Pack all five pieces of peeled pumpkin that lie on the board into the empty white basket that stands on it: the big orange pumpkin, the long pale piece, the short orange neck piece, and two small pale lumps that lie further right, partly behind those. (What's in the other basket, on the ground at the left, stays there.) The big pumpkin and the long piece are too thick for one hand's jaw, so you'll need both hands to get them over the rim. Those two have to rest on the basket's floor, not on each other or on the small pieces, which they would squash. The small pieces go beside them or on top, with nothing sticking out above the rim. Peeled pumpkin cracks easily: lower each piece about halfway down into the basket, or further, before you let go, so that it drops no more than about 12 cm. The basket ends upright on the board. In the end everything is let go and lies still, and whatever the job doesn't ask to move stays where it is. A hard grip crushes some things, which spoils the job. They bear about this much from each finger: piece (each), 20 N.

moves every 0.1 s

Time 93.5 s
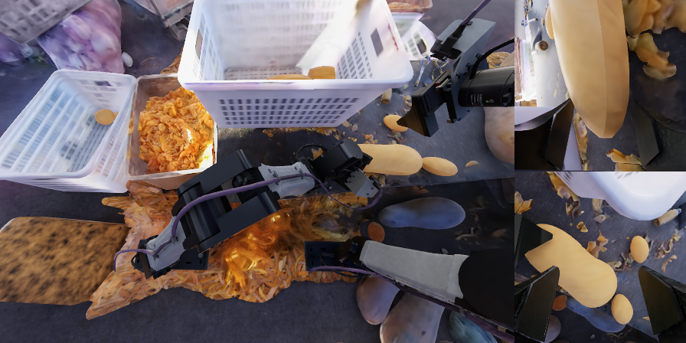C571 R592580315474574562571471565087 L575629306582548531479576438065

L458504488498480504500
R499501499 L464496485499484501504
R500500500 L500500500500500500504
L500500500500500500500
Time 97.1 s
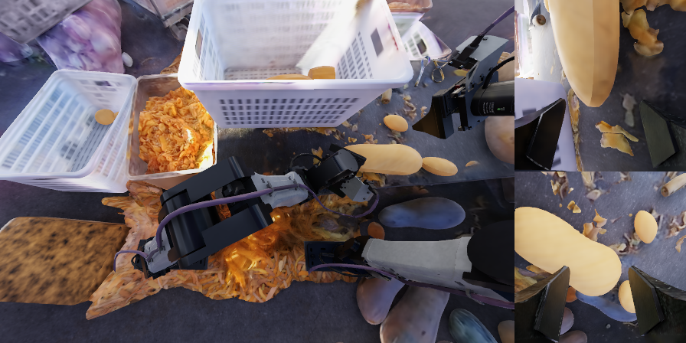C571 R606587313478578559581481556062 L569629304579548539485576437085

R525518490493511512488 L497507498
R527523489492512513488 L496508498
R525524489492512514488 L496508498
R524522490492512514488 L497508498
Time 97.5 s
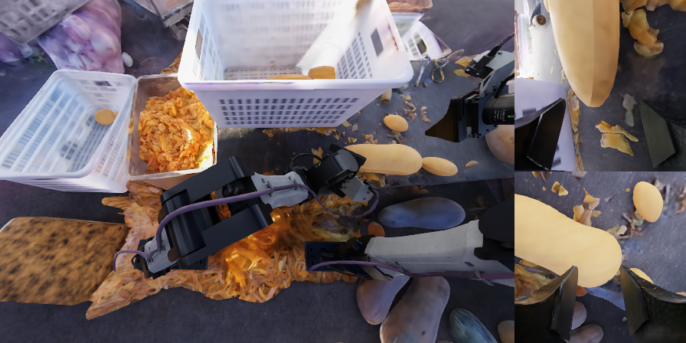C571 R618595311479580556589491545044 L569629304579548539485576437085

R524524489492512514488 L496508498
R522525489492512514488 L496508498
R522526488492513514488 L497508498
R521529488492513514488 L497507498
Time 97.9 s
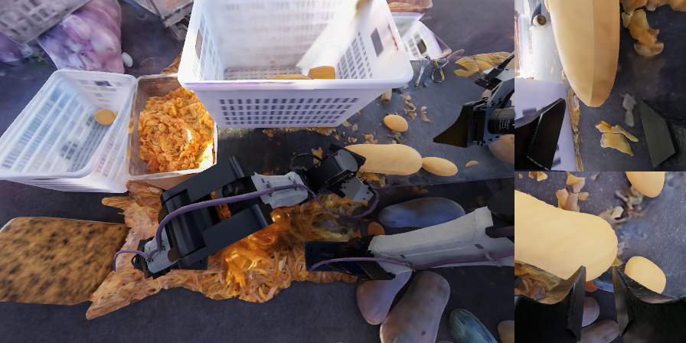C571 R629603309479582552594503534027 L569629304579547539485576437085

R521531488492513514488 L497507498
R520532488491513514488 L497507498
R511522491493510511489 L497507498
R508521491493509511491 L497508498
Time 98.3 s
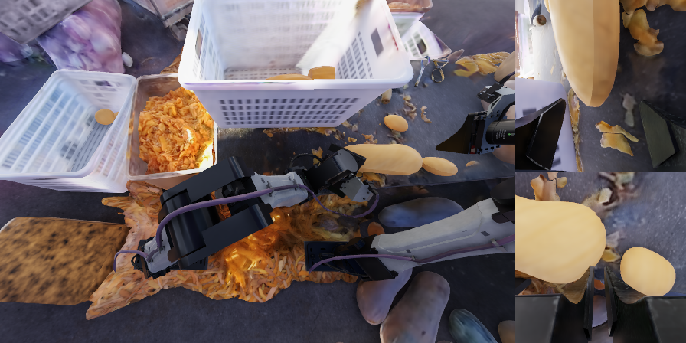C571 R637612307477584550597513522009 L569629304579547539485576437085

R506519491493508509494 L497508498
R508521491493509509495 L497508498
R506522489493508509500 L497508498
R504518490494507508500 L497508498
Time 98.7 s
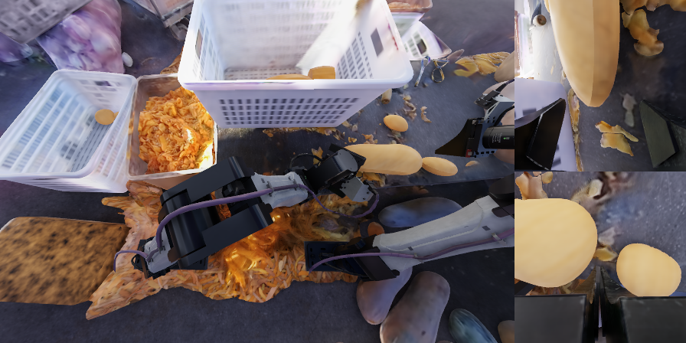C571 R641618306476584548597519515000 L569629304579547539485576437085

R502514491495506507500 L497508498
R500511492495505506500 L497508498
R500511493496505506504 L497507498
R500512493496504506500 L497507498
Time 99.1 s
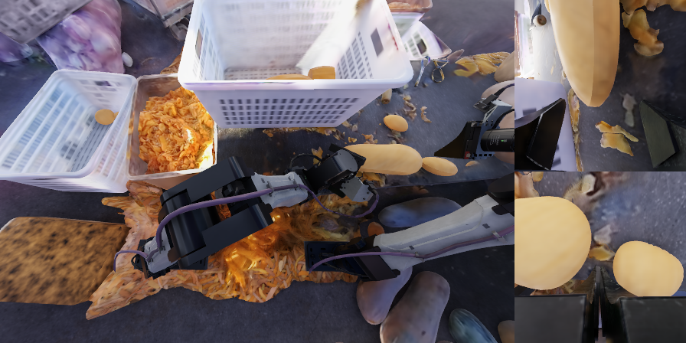C571 R642620305476585547597521511000 L569629304579547539485576437085

R500513493496504506500 L497507498
R501512493496504505500 L497507498
R499510493496504505500 L497506498
R498507494497503504500 L498506499
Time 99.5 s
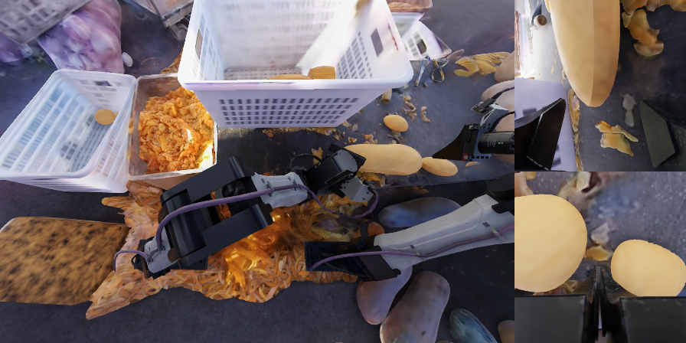C571 R643622305475585547597523509000 L569629304579547539486577437085

R498505495497502504500 L498506498
R498505495497502504500 L498506499
R498505495497502504500 L498506499
R495506493497502504500 L498506499
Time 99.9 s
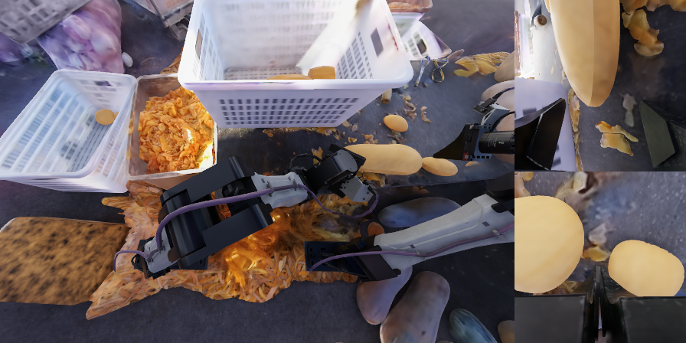C571 R644623305476585547597523508000 L569629304579547539486577437085

R495505494497502504500 L498506499
R495503495498501503500 L498506499
R494503496498500503500 L498506499
R495503497 L498506499
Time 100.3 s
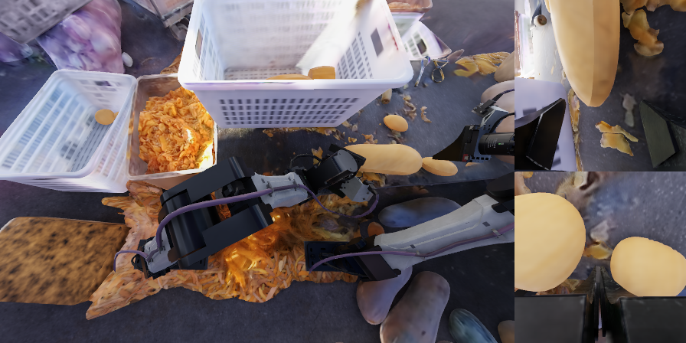C571 R643623304475585546597525507000 L569629304579547540486577437085

R497503498 L498506499
R498502499 L498506499
L498506499
L498506499
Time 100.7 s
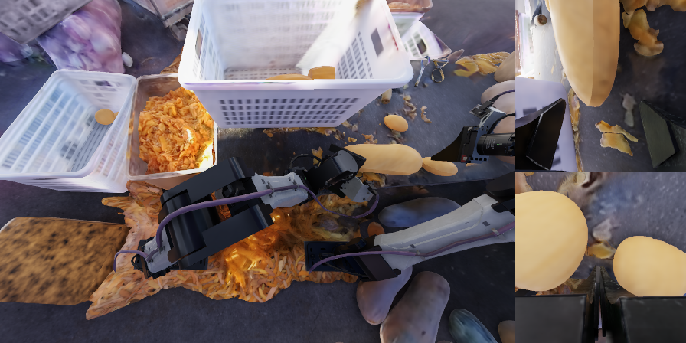C571 R643624304474585545596526506000 L569629303579547540486577437085

L498506499
R500505502 L502491501501500497500
R499510505 L505476504503501493500
R499513507 L508469505504501491500
R499518510 L513457506505504487500
R501521513501501498500 L519443507506506483500
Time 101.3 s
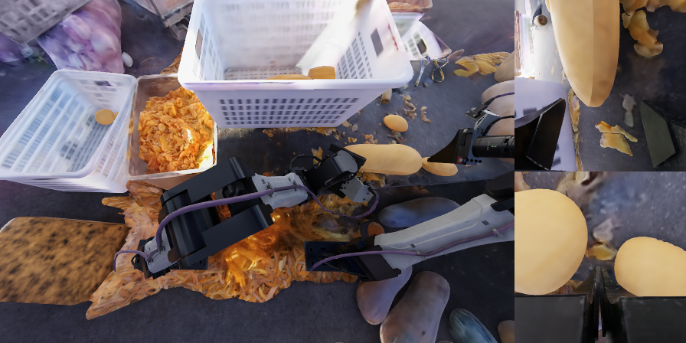C571 R642627303472585544596528505000 L570628303579547539486576437086

R501518514502501498500 L520439507506507482500
R499519517502500497500 L527445512506506483500
R498520519502500497500 L534451517507504484500
R494519518502500497500 L538456521507503486500
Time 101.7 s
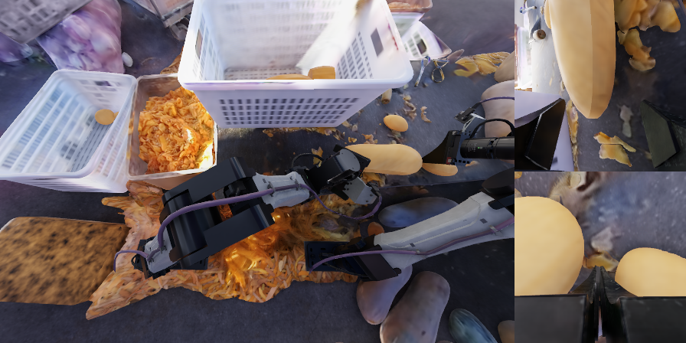C571 R640632305472586544596529504000 L574627302583545533484575436086

R492518517502500497500 L537465525507501487500
R493511514503500496500 L531474524506501490500
R496503512503500495500 L529475523506500490500
R499496512504500494500 L527478522506500491500
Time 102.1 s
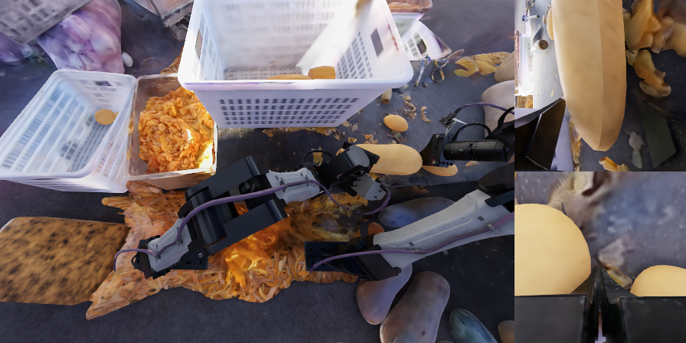C571 R636639306471586542595531503000 L581629304584544532485576436086

R500490512505499494500 L524481521505500492500
R499487512505499494500 L519483519505500493500
R499484512505499495500 L513485516504500494500
R499483512505499495500 L508487514504500495500
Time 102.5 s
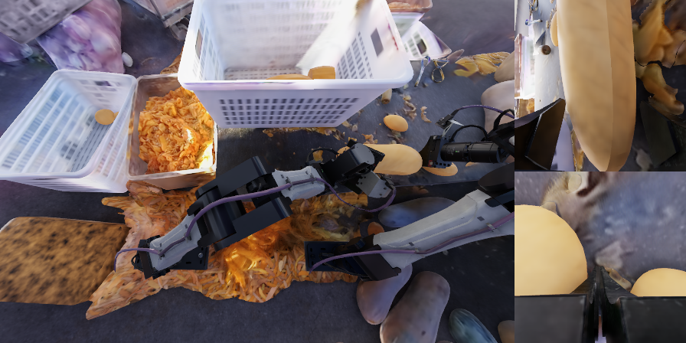C571 R637641306472586542595530502000 L585629306585542531486576437086

R499482512505498495500 L506489512503500496494
R499482512505498495500 L506492511503500497494
R499482512505498495500 L505493511503500497488
R498483511504498496500 L505494511503500497488
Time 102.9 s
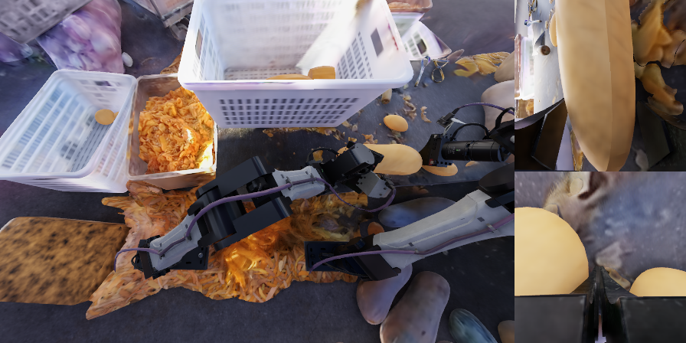C571 R637639307474586543596527503000 L585629306585542531486576437076

R498487509504499498500 L504497510502501498488
R497494505 L503500508502501499488
R497499502 L503503506501501500488
R496500501 L503503506501501500494
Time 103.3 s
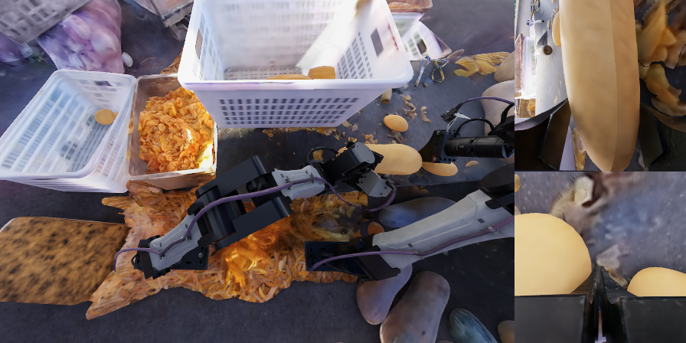C571 R637636308476586545597524504000 L585628306585542531486576437071

R496500501 L503502506501501499494
R496500501 L503501507502501499494
R497500501 L503501507502501499504
R497500501 L503502506
R497500501 L503502507
R497500501 L503503506
R497500500 L502503506
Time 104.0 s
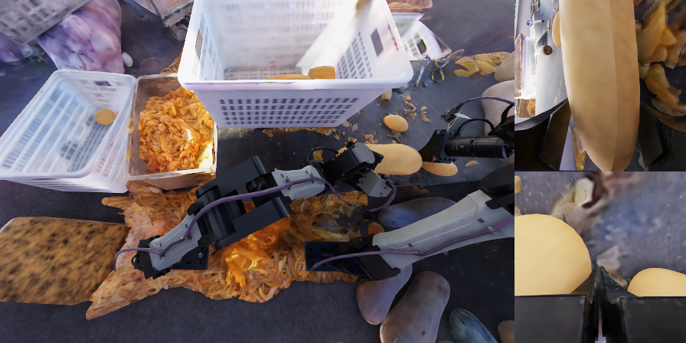C571 R637636309476586546597524505000 L585628306585542531486576437071

R497500500 L502503507
R497501500 L503503506
R497501500 L503503506
R497501500 L503503506
R495501498498500503500 L504493508503501497500
R494501496498500504500 L505484510504501495500
R491502494497500505500 L506474511505501493500
R488502492496499507500 L507465512506501491500
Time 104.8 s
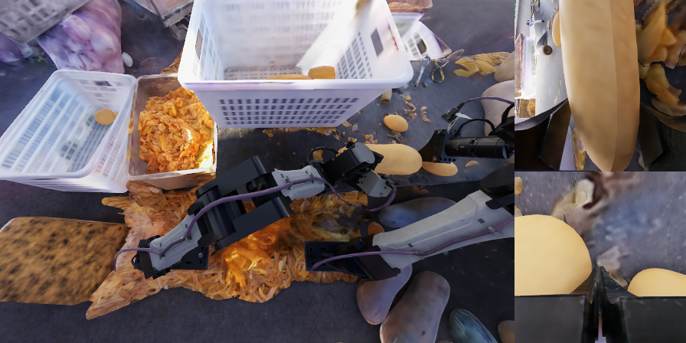C571 R637636309476585546597525505000 L585628306585542531486576437071

R482503491495499508500 L508456512507500489500
R476503489494499510500 L508447513509499487500
R469504489493498512500 L508444513509499486500
R463504488492498514500 L508442513510498486500
R458505488492496514500 L504442511510496486500
R453505488491495515500 L499443510509495487500
R449505488491494515500 L495443508509494488500
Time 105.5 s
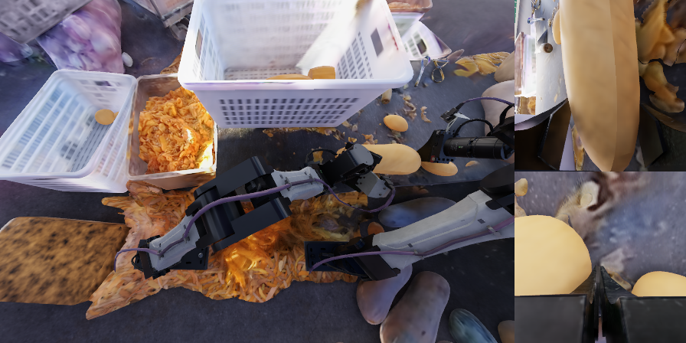C571 R635636309474584547596527506000 L584628306585541533487576437071

R449505487490493514500 L494443507508493489500
R448504486490492513500 L493443506508493489500
R449503486490492513500 L493443505508493489500
R447502485490491512500 L491444504508493488500
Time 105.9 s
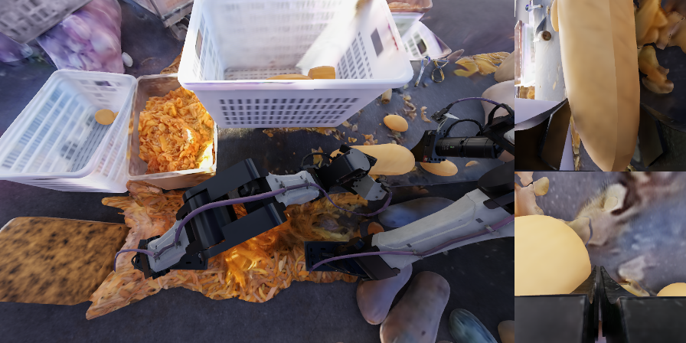C571 R629637310469584545595529510000 L578628304582543538489576436071

R446501484490491512500 L490445502507492488500
R445501483489491511500 L489446502507493488500
R446501483490492510500 L490446501507494487500
R445501482490493510500 L488448501507495487500
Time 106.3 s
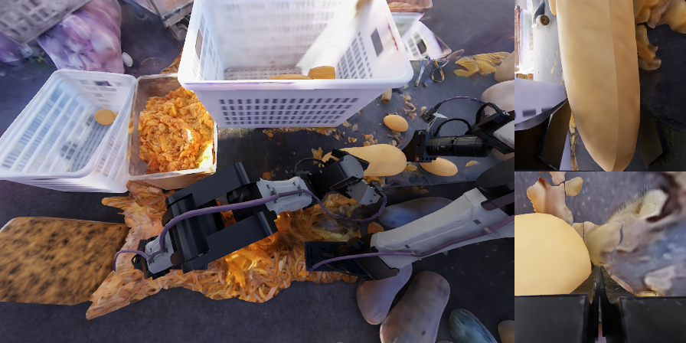C571 R622637309465583543594531516000 L571628301578545542491576435070

R444501481490494509500 L487449501507496487500
R443502480490495509500 L485450501508497487500
R442502479490496508500 L484451501507498487500
R441502478490497508500 L482453501507499486500
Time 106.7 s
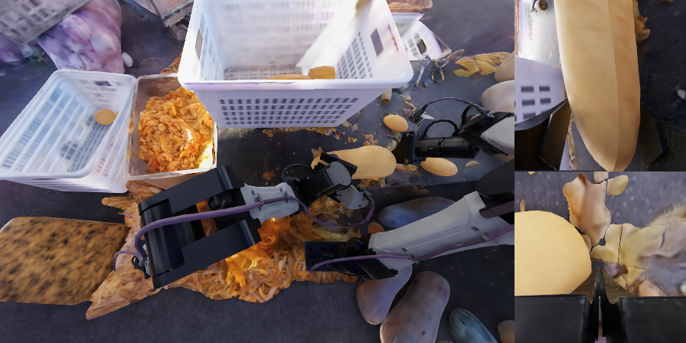C571 R612637307464583542593531519000 L561627298576546545493576435070

R442502478490498508500 L482455501507500487500
R443503478490498508500 L483455501507500486500
R444503478490498508500 L483456502507501487500
R445503478491498508500 L483458503507501487500
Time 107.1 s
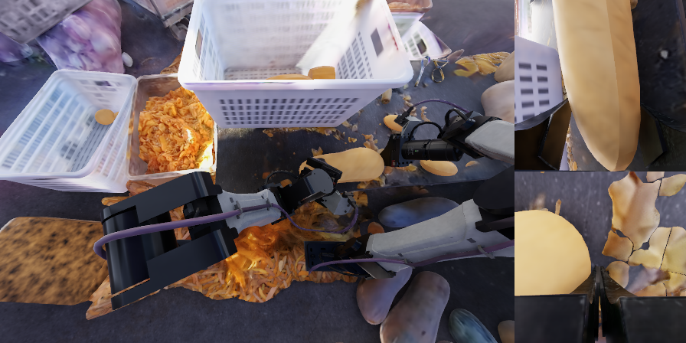C571 R601636305463583541593531520000 L551627294576546546493576435070

R445502477491499508500 L482459503507501487500
R446503478491499507500 L483460502506502488500
R446503478491499507500 L482461502506502488500
R447502478491499507500 L482462503506503488500
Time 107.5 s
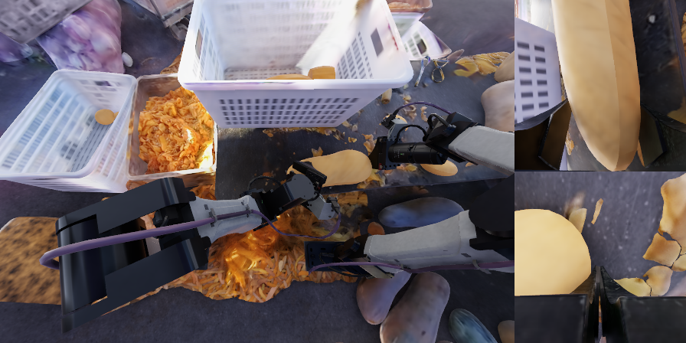C571 R591636302463584541593531521000 L540627292575546547494576435070

R449502479492500507500 L482464503506503488500
R450503479492500506500 L483464503506503489500
R452504480493500506500 L483464502506504489500
R453504481493501505500 L483465502506504489500
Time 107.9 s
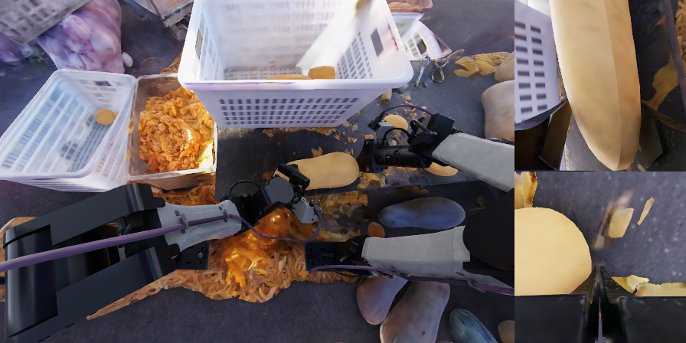C571 R580635300463584540593531521000 L529627289575547546493576435071

R454503482494501505500 L483466502506505489500
R456503483495502504500 L483466502506505489500
R457502484495502504500 L483467502507506489500
R459501486496502504500 L483469504506506490500
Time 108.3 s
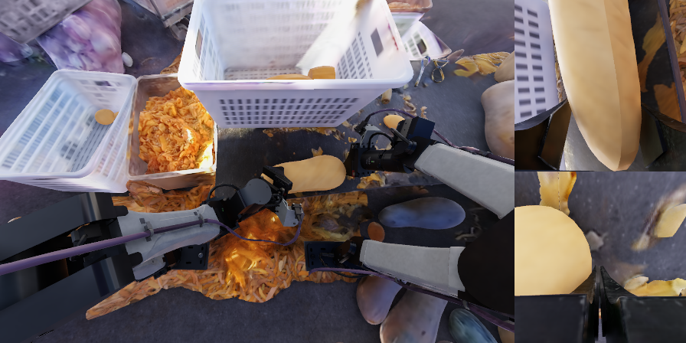C571 R569636296463584540593531519000 L519628287576547545492575435071

R462500489497502504500 L484470505506506490500
R464499492499503504500 L485471507506507491500
R466499494500504503500 L485473508506508492500
R467497496501505503500 L485474508506509492500
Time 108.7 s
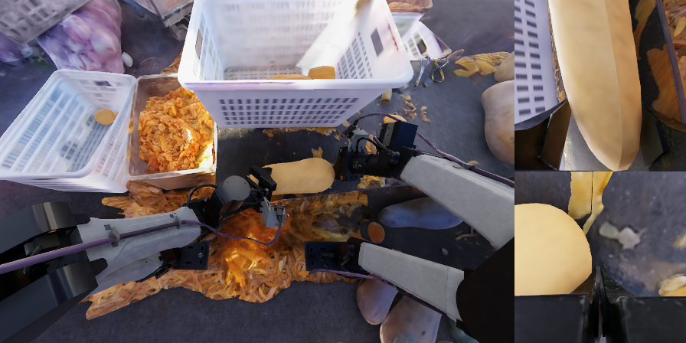C571 R560636293465585540594531516000 L509628287578547541489575434071

R468496499502506503500 L485476508506509493500
R469495502503506503500 L485478507506509494500
R471494504505506503500 L486479507506510495500
R478494508505504503500 L493479507506508494500
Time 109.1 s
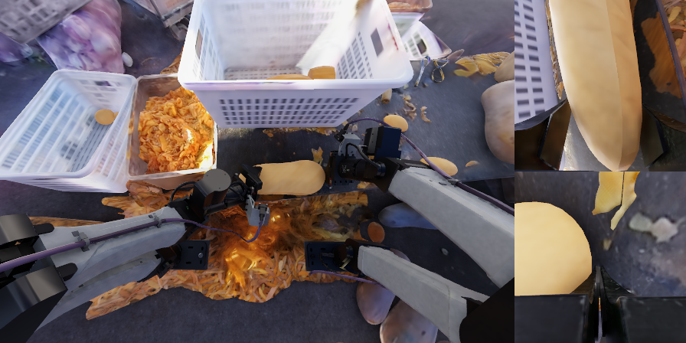C571 R554636290468586541595531511000 L502628287580547536486574435071

R480493510506504503500 L495481506505508494500
R481492513507503503500 L496481506505507495500
R480491514508502503500 L494482506505507495500
R483491515508501503500 L497482505505505495500
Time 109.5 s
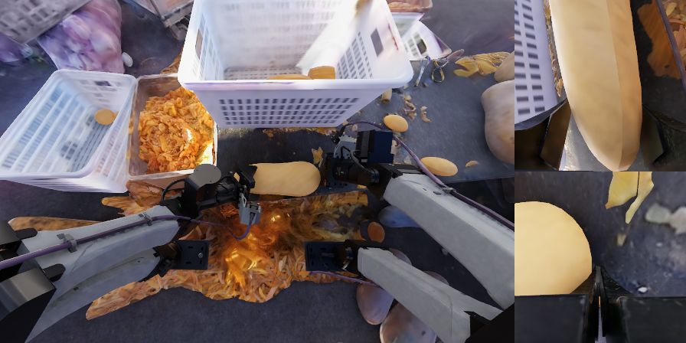C571 R549636288470586541595531505000 L498628288582547532483574435071

R484491517509501503500 L498483505505505495500
R485490519510501503500 L498483505505505495500
R483489519510501503500 L497483506505505495500
R483488520511500503500 L496483506505505496500
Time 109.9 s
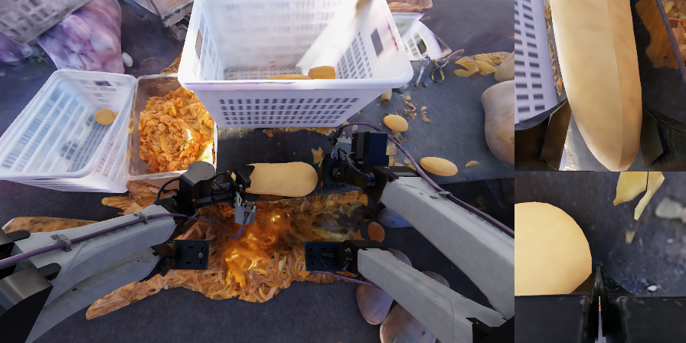C571 R548636288471586541595531503000 L496628288583547530482574436071

R483488521511500503500 L497484506505505496500
R486488522511500503500 L499484505505504496500
R488488523511499503500 L502484505505504496500
R490488523512499503500 L503483505505503496500
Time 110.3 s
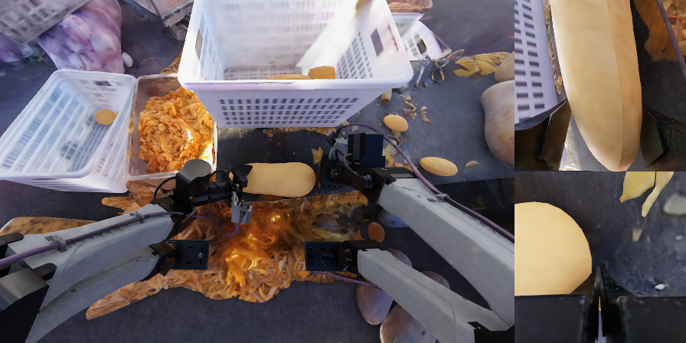C571 R546635287472587541595531501000 L495628289584546529481574436071

R490488524512498503500 L504484505505503496500
R490488524512498503500 L504484505505503496500
R491488524512498502500 L504483505505503496500
R491488524512498502500 L504484505505503497500
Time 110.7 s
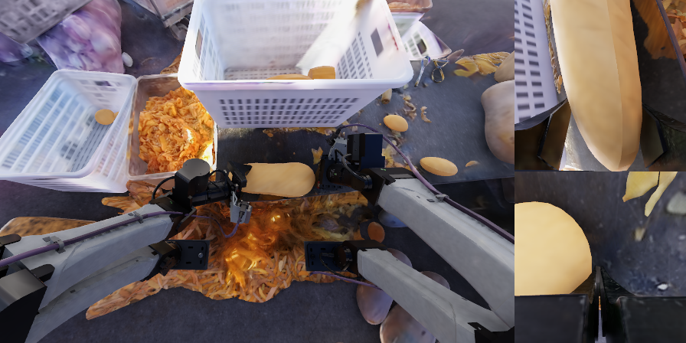C571 R545635287471586541595532501000 L494628289584547529480574436071

R492488524512498502500 L505484505505502496500
R494489525512499502500 L507486504504502496500
R495489525512499501500 L507486505504502496500
R495489525512499501500 L507486505504502496500
R495489525512499501500 L507486505504502496500
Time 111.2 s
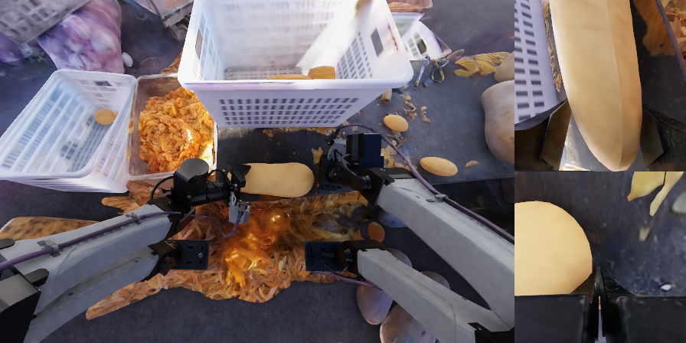C571 R544635287470586540595532501000 L493628288583547528480574436071

R496489525512499501500 L507487505504502496500
R496489525512499501500 L507487505504501496500
R496489525513499501500 L507487505504501497500
R503490519509499501500 L506487505504501497500
R511491514506500500500 L506487505504501497500
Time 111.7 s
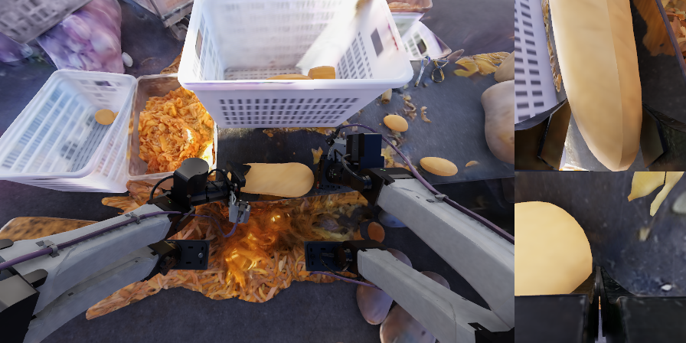C571 R544635287469586540594534501000 L493628289583547528480574435071

R520489507504498500500 L506488505504501496500
R531488501503497497500 L506488505504501497500
R531480506509491493500 L506488506502501497500
R527473514516485489500 L505488507499501497500
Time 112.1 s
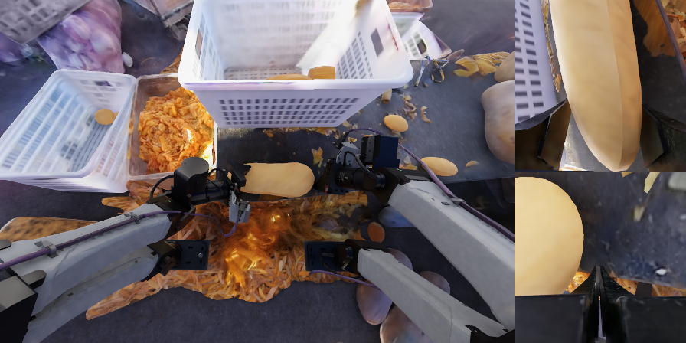C571 R547632282461584537591541504000 L494627289584548527480573435071

R521470519520480488514 L504489509494501497500
R521471521522479487513 L501491510489500498500
R522475521522479487533 L499493512483500499500
R521476522522479486524 L498495512479500499500
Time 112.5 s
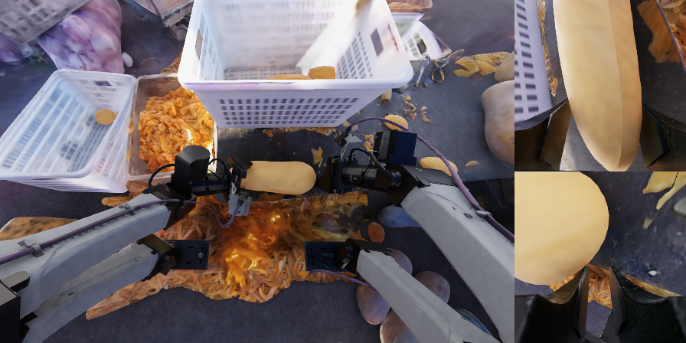C571 R548625283453579540588538530029 L495625290585549519479564426071

R521478523523479486535 L496498513476499500500
R520478525523479486521 L494500512475498501500
R520480525524479487537 L493502510473498501500
R519481526524479487525 L492505509472497502500
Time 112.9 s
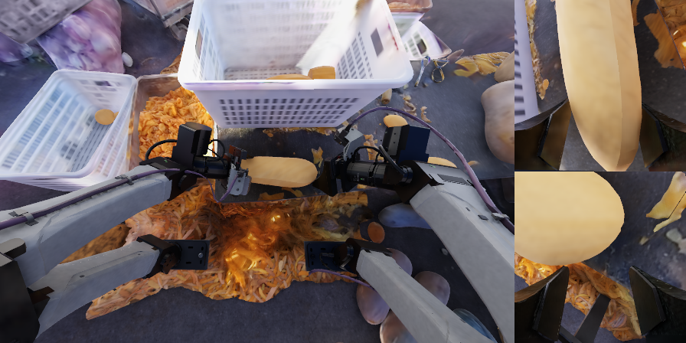C571 R548621285445573541579529554073 L495622295586551506479545413071

R519484526524479487521 L490507508470497502500
R518485526524479487507 L490509506470497503500
R518488526523479487500 L489510505470497503500
R517489526523479487500 L489511503471497503500
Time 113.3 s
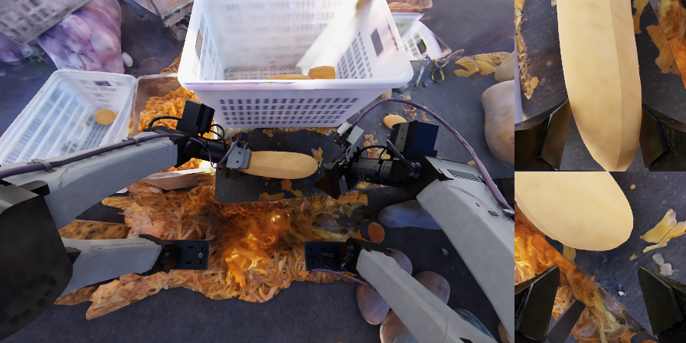C571 R549617287437566540565517574086 L495621300586551494480522404071

R517491526523479487500 L489512500475497503500
R516491526523479487500 L488513497478498503500
R516492526523480487500 L488513494484498504500
R515493526523479487500 L488513492487498504500
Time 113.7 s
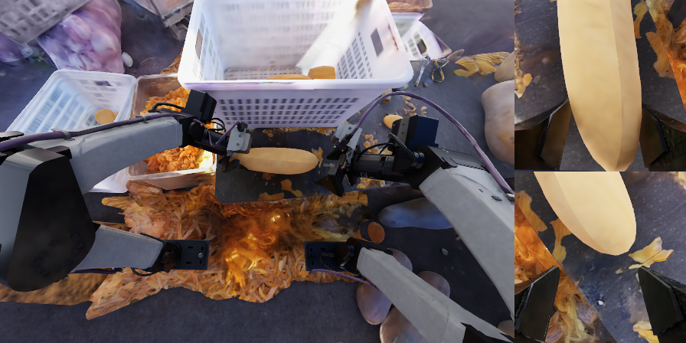C571 R548615290430561536547502588086 L496620302586549488481509402071

R515494525522480488500 L488514490490498504500
R515496525522480488500 L488514490490498504500
R516497522518485489500 L488514490491498504500
R515498521517486489500 L488514490491498504500
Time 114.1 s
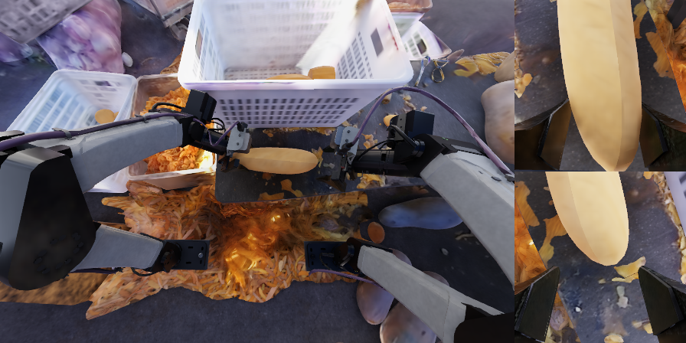C571 R548614293424557531529488595086 L495621302586549488481508402071

R515498520517486489500 L489513490491499504500
R515499520516488489500 L490512490492499504500
R515500518514489489500 L491511490493499504500
R516501516511493489500 L493508490494499504500
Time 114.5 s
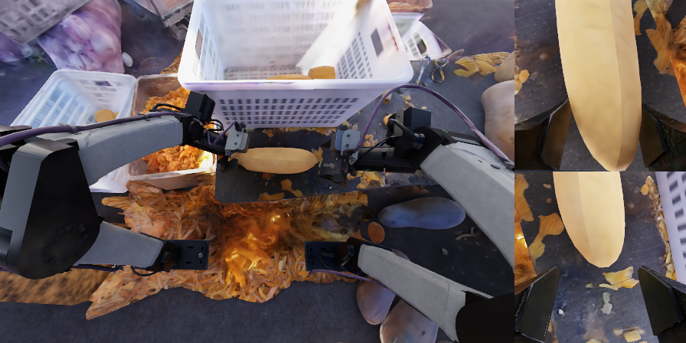C571 R547614295421555527517477596086 L494622302587548487481507402071

R517502515508496490500 L494506490494499504500
R517502514506499491500 L495506490494499504500
R517503514505500491500 L496505491495499503500
R517503514505501491500 L497504492496500502500
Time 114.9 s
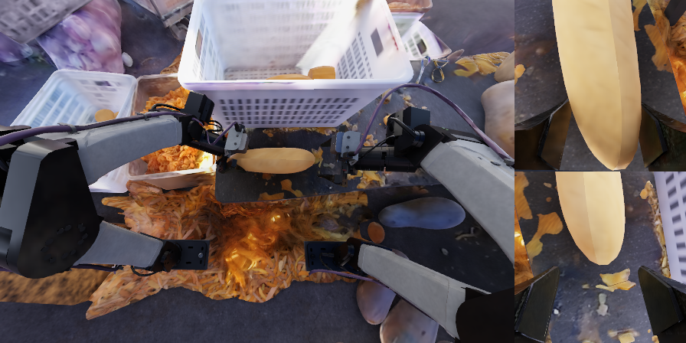C571 R547613296421555526514475596086 L493623302586550487482505402070

R518503514505501491500 L499503492496500501500
R517504512504501491500 L500502493496500501500
R514505509503501492500 L500502493497500500500
R509505505502501493500 L500501494497500500500
